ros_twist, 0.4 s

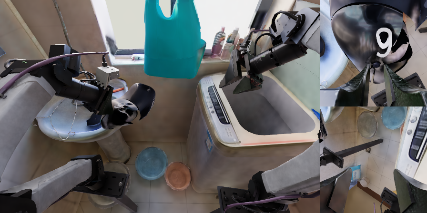R 302 -181 725, 30 58 -76, 23 -81 -53, 72. L 203 252 668, 53 -33 -78, -53 -85 0, 23. Camera -107 5 1034, 68 11 -73, 13 -99 -3

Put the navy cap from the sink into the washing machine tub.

right_twist: {linear: {x: -0.025, y: 0.089, z: 0.033}, angular: {x: 0.19, y: 0.19, z: 0.11}}
right_gripper: {position: 0.073}
left_twist: {linear: {x: -0.023, y: -0.101, z: 0.027}, angular: {x: -0.17, y: -0.18, z: -0.43}}
left_gripper: {position: 0.000}
